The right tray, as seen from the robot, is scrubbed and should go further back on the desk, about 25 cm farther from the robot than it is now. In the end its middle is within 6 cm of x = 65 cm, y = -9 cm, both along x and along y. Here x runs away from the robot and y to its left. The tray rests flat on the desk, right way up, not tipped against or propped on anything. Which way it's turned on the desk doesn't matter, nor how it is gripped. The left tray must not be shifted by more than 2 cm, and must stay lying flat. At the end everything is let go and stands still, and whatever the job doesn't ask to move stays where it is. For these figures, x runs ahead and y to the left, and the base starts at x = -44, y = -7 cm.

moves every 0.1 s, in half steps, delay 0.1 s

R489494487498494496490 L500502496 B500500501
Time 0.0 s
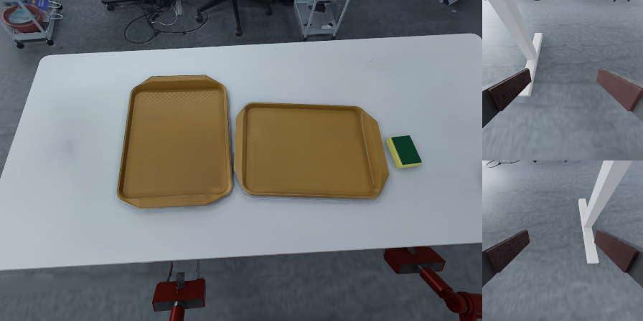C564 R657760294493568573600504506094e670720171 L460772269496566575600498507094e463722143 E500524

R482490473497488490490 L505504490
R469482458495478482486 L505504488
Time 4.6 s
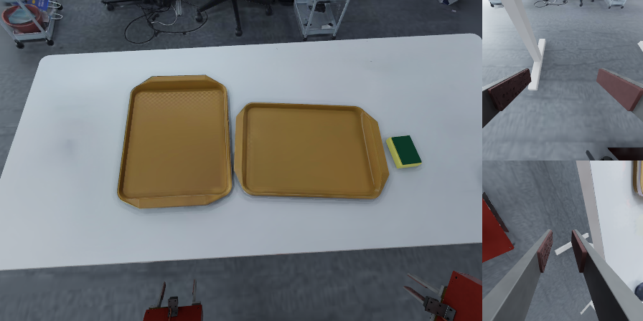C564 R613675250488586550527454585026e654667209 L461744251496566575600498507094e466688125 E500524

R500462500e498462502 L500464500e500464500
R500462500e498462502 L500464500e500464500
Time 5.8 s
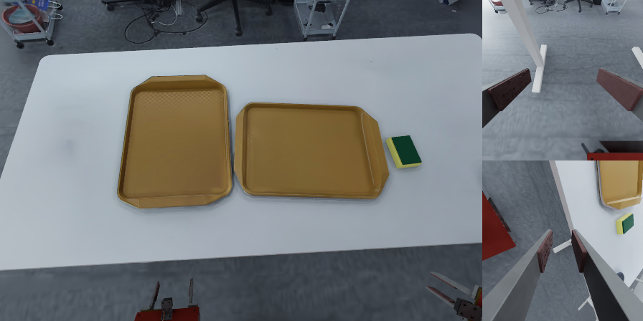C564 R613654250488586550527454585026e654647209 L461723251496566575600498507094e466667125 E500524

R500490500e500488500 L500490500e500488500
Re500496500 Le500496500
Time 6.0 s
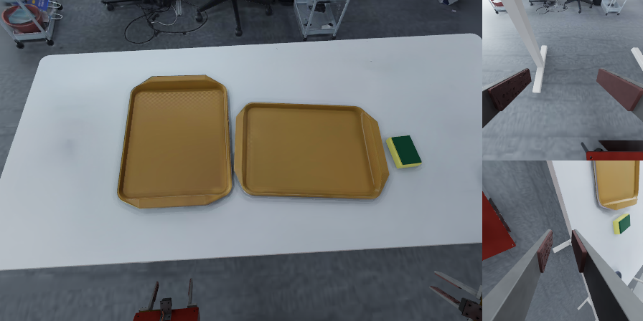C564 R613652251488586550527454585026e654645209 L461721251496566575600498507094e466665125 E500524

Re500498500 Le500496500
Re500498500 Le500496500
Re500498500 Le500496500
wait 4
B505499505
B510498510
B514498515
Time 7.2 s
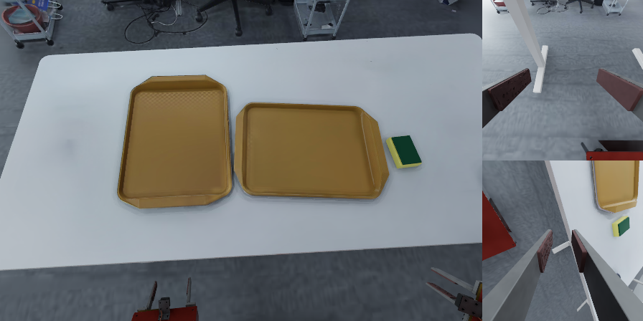C564 R610652254487586550525454585026e652645213 L458721252494566575600498509094e466665126 E500524

B518496519
B519496519
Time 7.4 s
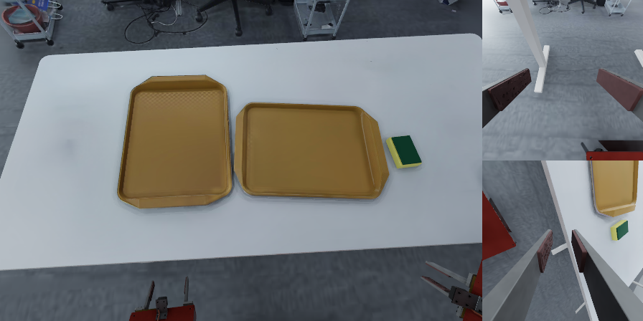C564 R608652257486586550523454586026e651645217 L456721252493566575599498511094e467665127 E500524

B519496519
B519496519
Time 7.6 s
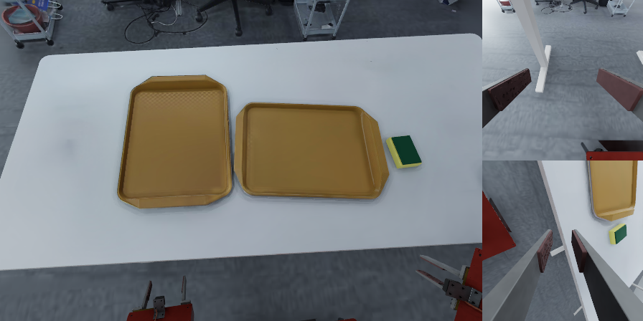C564 R607652260486586550522454586026e650645220 L455721253492566575599498513094e467665127 E500524

B518497518
B518497518
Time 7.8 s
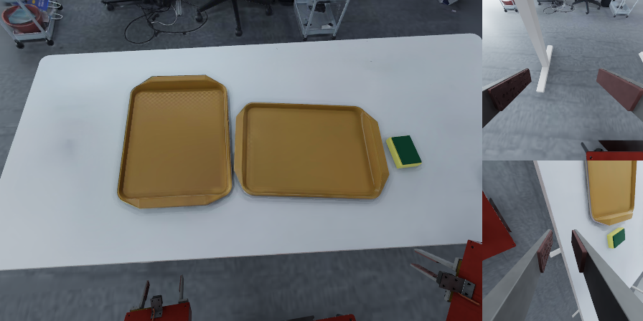C564 R605652263485586549521454586026e649645224 L453721253490566575599498515094e467665128 E500524

B518497518
B518496518
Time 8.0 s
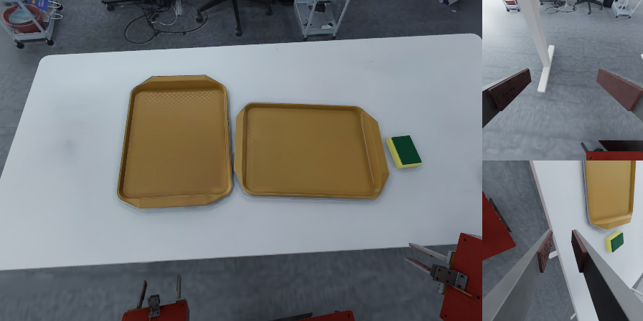C564 R602652267484586549519454587026e647645229 L450721253489566575599498517094e468665128 E500524

B518496519
B518496519
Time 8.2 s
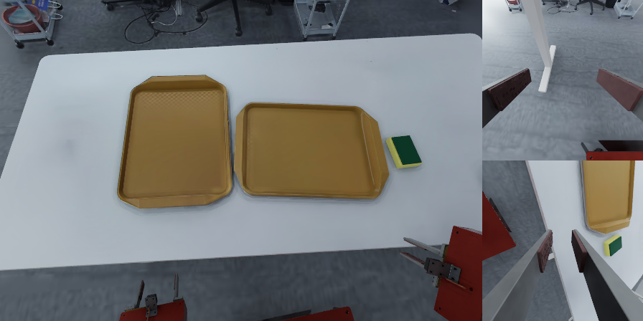C564 R600652269483586549517454587026e645645232 L449721253488566574598498518094e468665129 E500524

B518496519
B519496519
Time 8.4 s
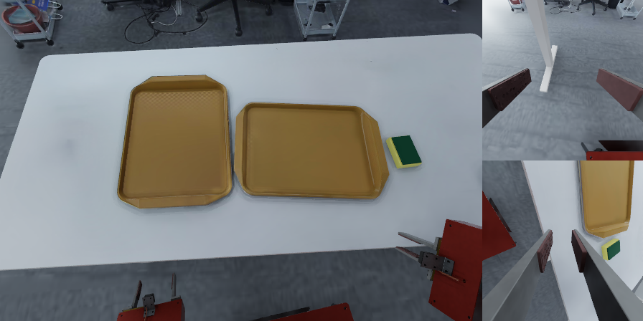C564 R598652272482586549516454587026e644645236 L447721254486566574598498520094e468665129 E500524

B519496518
B519497518
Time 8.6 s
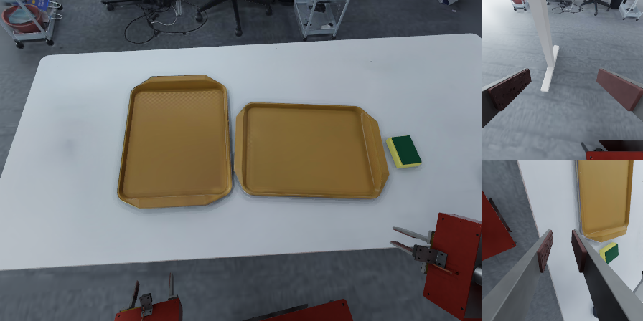C564 R595652276481586548514454588026e642645241 L445721254485566574597498522094e469665130 E500524

B518497518
B518497518
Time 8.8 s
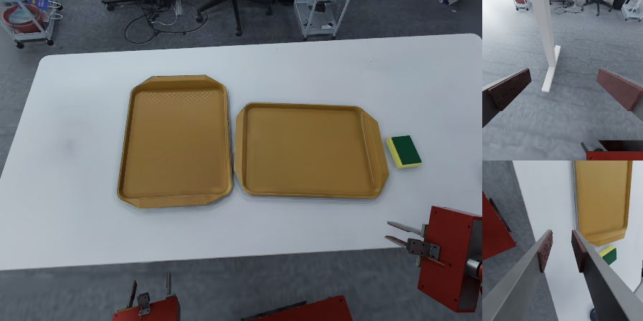C564 R593652278480586548513454588026e641645244 L443721254484566574597498524094e469665131 E500524

B518497519
B518497519
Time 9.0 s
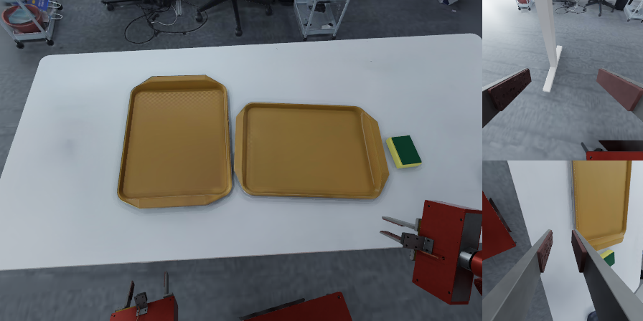C564 R591652281479586547511454588026e639645247 L441721254482566573597498525094e469665131 E500524

B518497519
B518497519
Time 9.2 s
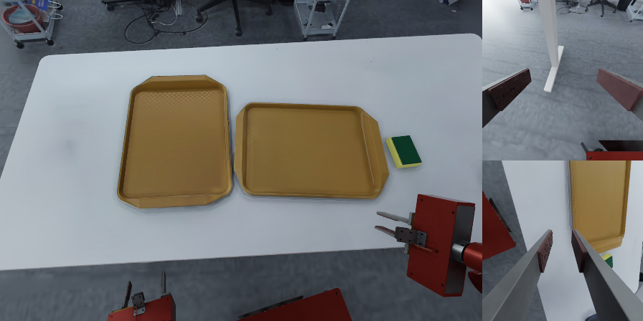C564 R588652284478586547509454588026e636645252 L439721254480566573596498528094e470665132 E500524

B519497518
B519497518
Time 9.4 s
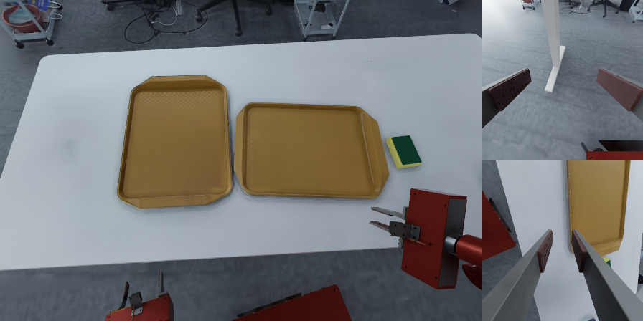C564 R586652287478586547508454588026e635645255 L437721254479566573596498529094e470665132 E500524

B519497518
B519498518
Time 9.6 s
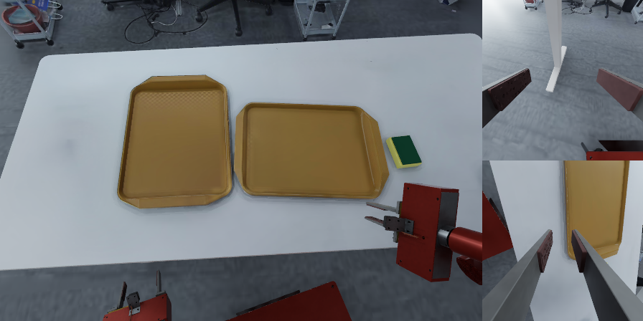C564 R584652289477586546506454588026e633645259 L436721254478566572595498531094e470665133 E500524

B518498519
B518498519
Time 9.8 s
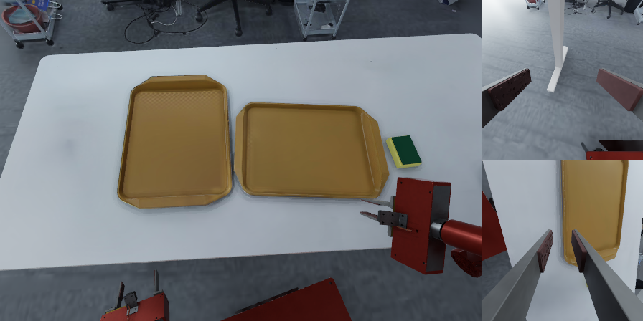C564 R580652293476586546504454589026e631645263 L433721254476566572594498533094e471665134 E500524

B518498519
B518498519
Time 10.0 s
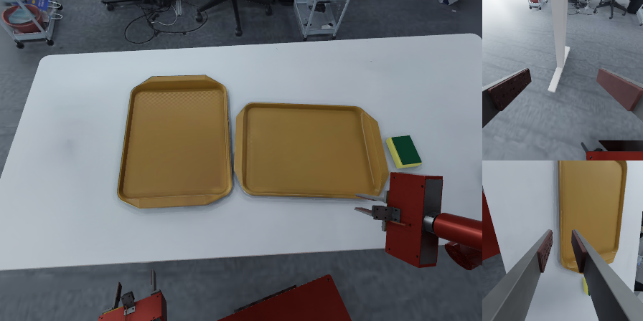C564 R578652295475586545503454589026e629645266 L432721254475566571594498534094e471665135 E500524

B514499513
B509499508
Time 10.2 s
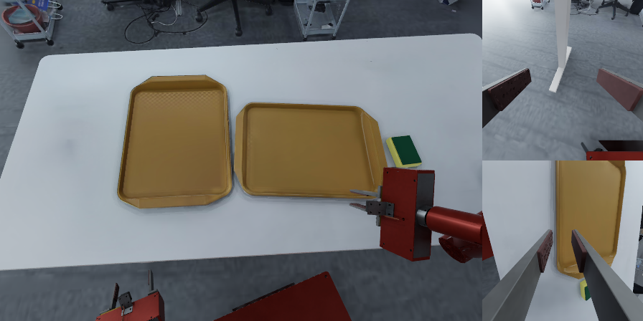C564 R576652297474586545501454589026e627645269 L430721254474566571593498536094e471665135 E500524

hold
hold
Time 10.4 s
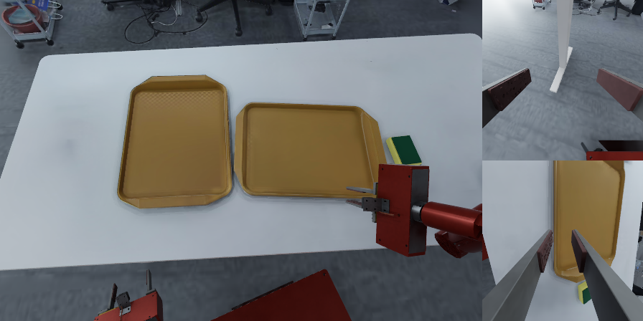C564 R574652299474586545500454589026e626645271 L429721254473566571593498537094e471665135 E500524

hold
hold
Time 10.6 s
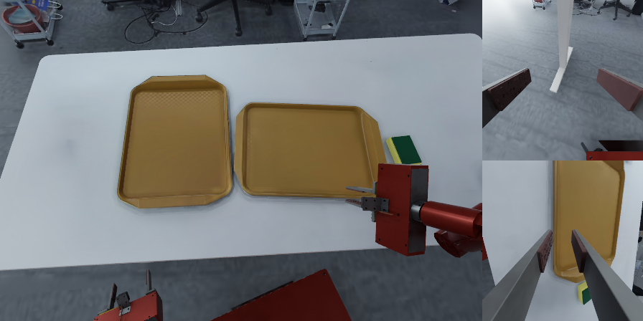C564 R574652299474586545500454589026e626645271 L429721254473566571593498537094e471665135 E500524

R489510500501500503500
R478520502
R465536501504498506500
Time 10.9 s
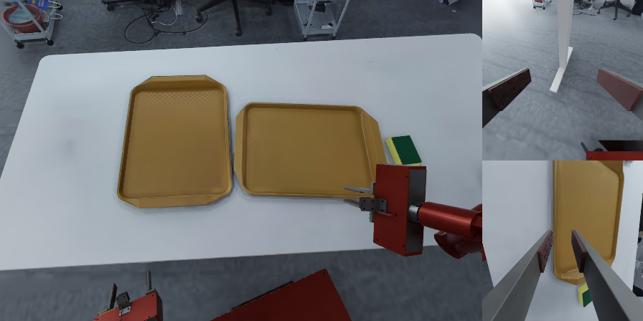C564 R572654299473585545500453588026e626647269 L429721254473566571593498537094e471665135 E500524

R456546502505498509500
R459546501504498506500
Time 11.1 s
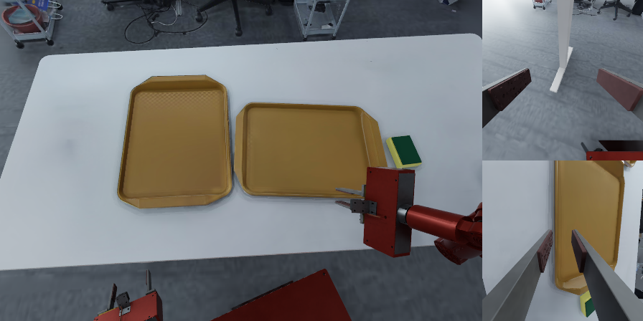C564 R568658299470583546501452588026e627649267 L429721254473566571593498537094e471665135 E500524

R463540501503500503500
R474528501503500503500
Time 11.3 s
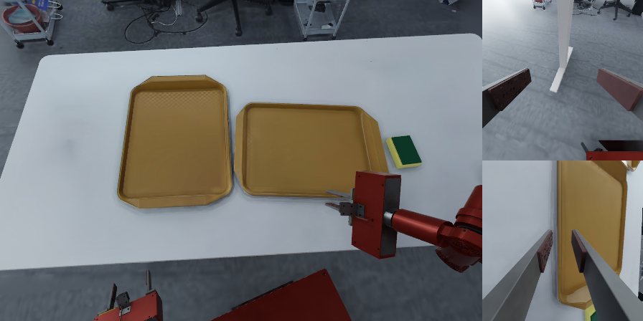C564 R563663300468582548502450587026e629652263 L429721254473566571593498537094e471665135 E500524

R483520500
R492510499
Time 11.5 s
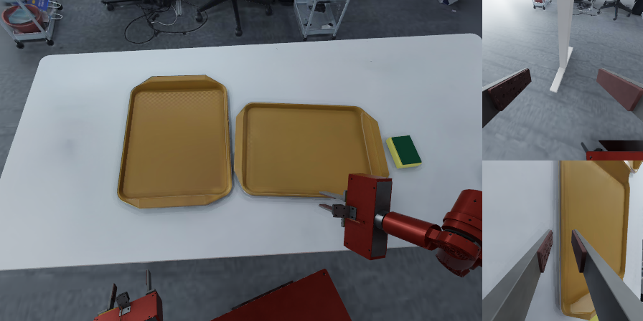C564 R561665299467581548502450586026e629653262 L429721254473566571593498537094e471665135 E500524

hold
hold
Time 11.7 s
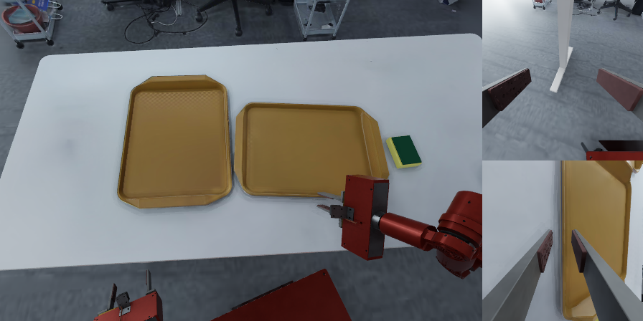C564 R561666299467581548502450586026e630654261 L429721254473566571593498537094e471665135 E500524

hold
R499500502
R499504504
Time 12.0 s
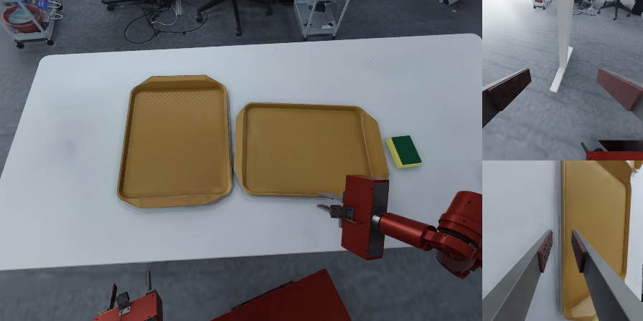C564 R561666300467581548502450586026e630654261 L429721254473566571593498537094e471665135 E500524

R498506506
R498506506
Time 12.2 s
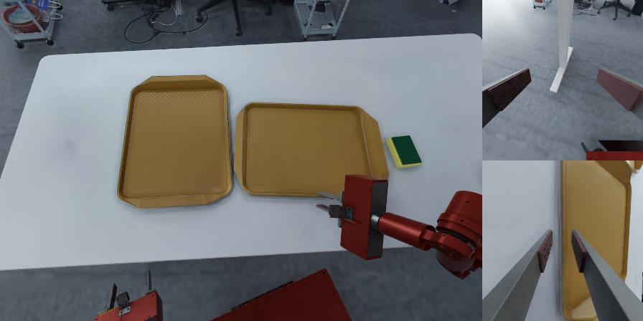C564 R560667300467581548502450586026e630654261 L429721254473566571593498537094e471665135 E500524

R497506503
hold
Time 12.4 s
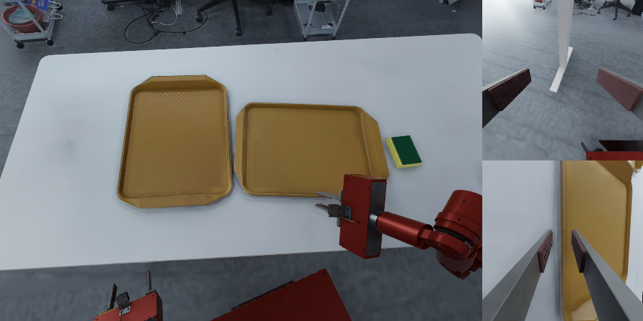C564 R560667300467581548502450586026e630654261 L429721254473566571593498537094e471665135 E500524

R499502502
R499504504
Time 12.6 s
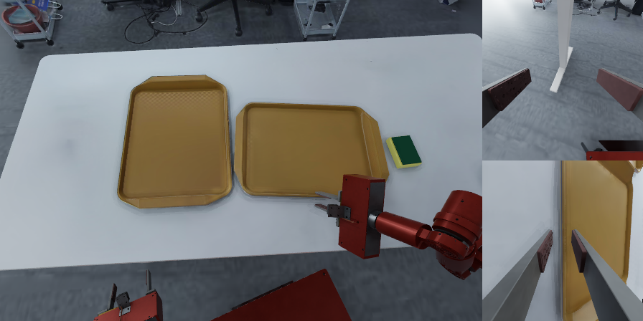C564 R560668300467581548502450586026e630654261 L429721254473566571593498537094e471665135 E500524

R498506506
R498506506
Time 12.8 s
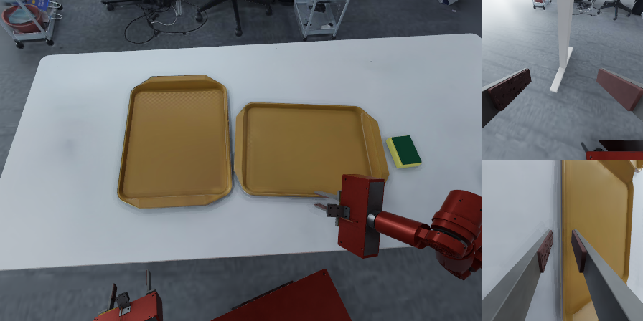C564 R559668301467581548502450586026e631654260 L429721254473566571593498537094e471665135 E500524

R499506504
R497506503499498502494
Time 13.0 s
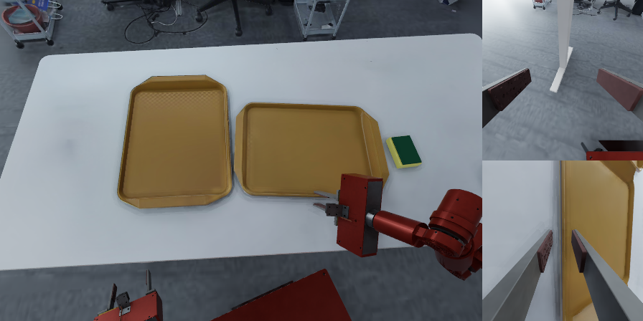C564 R559669301467581548502450586026e631654260 L429721254473566571593498537094e471665135 E500524

R499506504499498502494
R499506504
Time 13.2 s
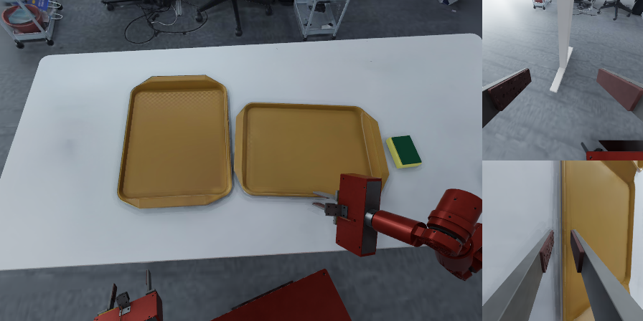C564 R559670302466581548502450586022e631655260 L429721254473566571593498537094e471665135 E500524

R499506504
R497506503
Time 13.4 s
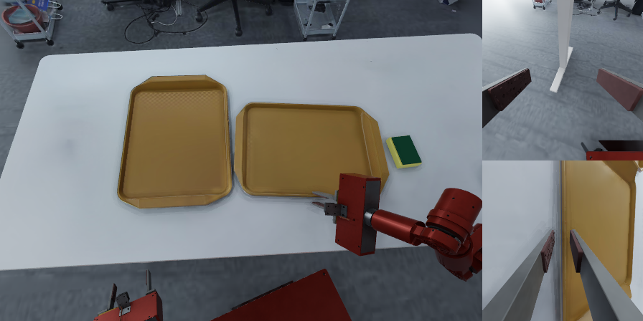C564 R559670302466581548502450587021e632655260 L429721254473566571593498537094e471665135 E500524

R497506503500500500495
R499506504500500500495
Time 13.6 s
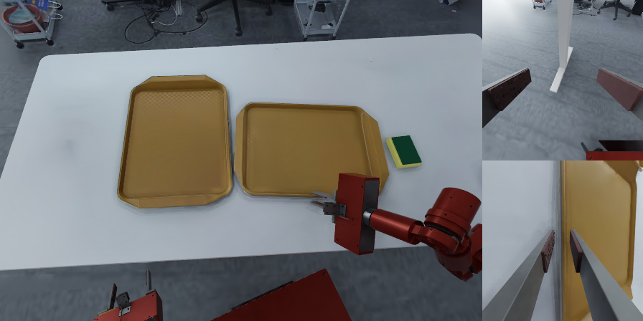C564 R558671302466581548502450587018e632655260 L429721254473566571593498537094e471665135 E500524

R499506504
R499506504
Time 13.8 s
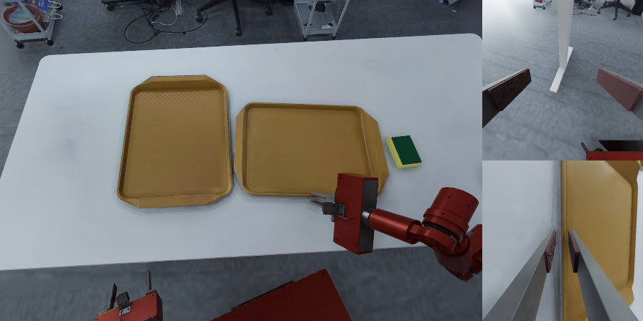C564 R558671303466581548502450587017e632655260 L429721254473566571593498537094e471665135 E500524

R499502504
R499504504
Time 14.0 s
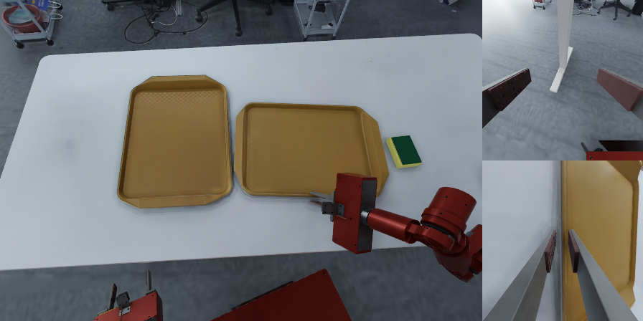C564 R558672303466581548502450587016e633655259 L429721254473566571593498537094e471665135 E500524

R499506504
R499504504
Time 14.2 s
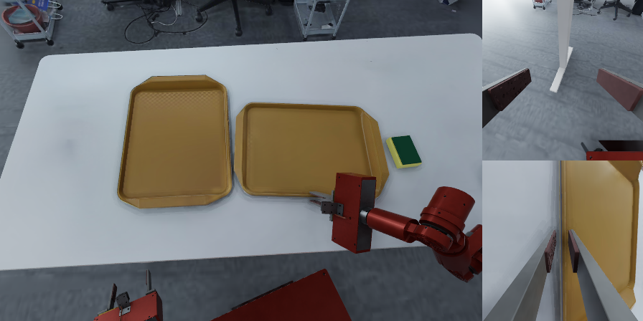C564 R558673303466581548503450587016e633655259 L429721254473566571593498537094e471665135 E500524

R499502504501500498483
R499502502501500498483
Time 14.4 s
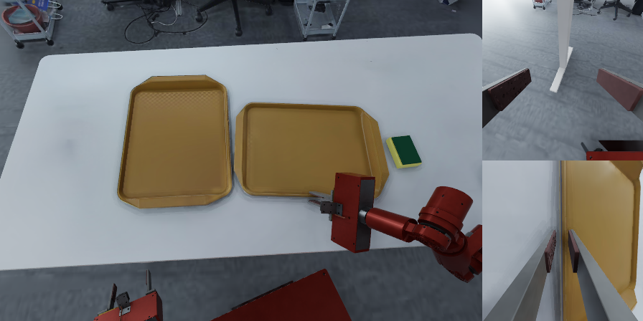C564 R558673304466581548502450586011e633655259 L429721254473566571593498537094e471665135 E500524

R500502500500500500494
R500500500500500500494
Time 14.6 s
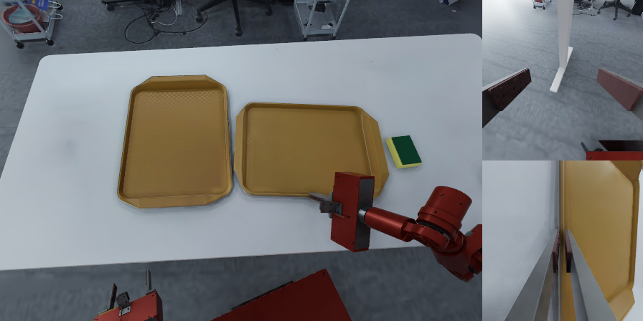C564 R557673304466581548502449586006e633655259 L429721254473566571593498537094e471665135 E500524

R500500500500500500494
hold
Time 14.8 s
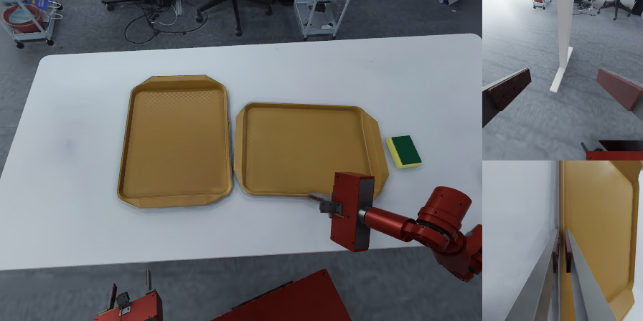C564 R557673304466581548502449586006e633655259 L429721254473566571593498537094e471665135 E500524

R500494500
R500486500
R503488514
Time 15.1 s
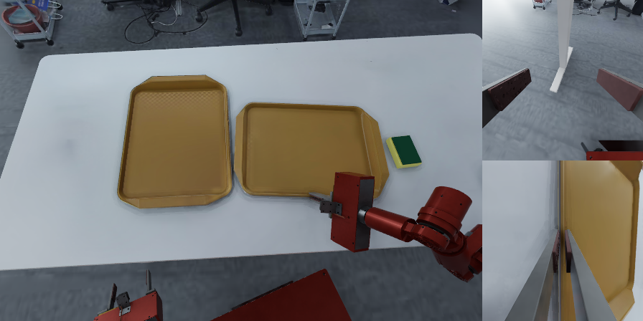C564 R558673304467581548502450586006e633655260 L429721254473566571593498537094e471665135 E500524

R504492527
R504494549
